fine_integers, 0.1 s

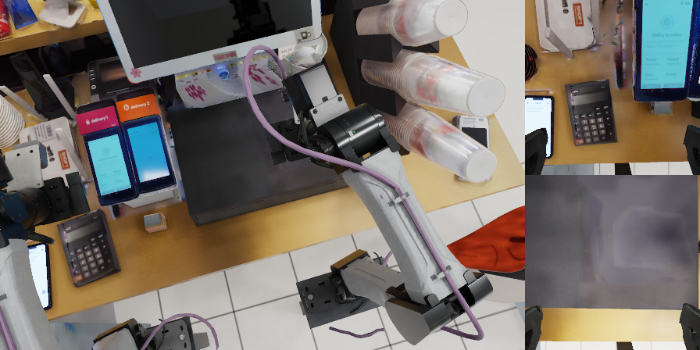R 268 -187 289, 47 0 -88, 0 -100 0, 90. L 276 263 280, 43 -1 -90, -1 -100 1, 90. Camera -26 -26 963, 33 -10 -94, -28 -96 0
26824,-18711,28860,30463,38,7628,8960,27602,26252,28041,30542,-153,6900,8960

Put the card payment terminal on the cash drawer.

23952,-23111,25183,30114,-5,8633,8960,26127,23004,23212,30777,93,6240,8960
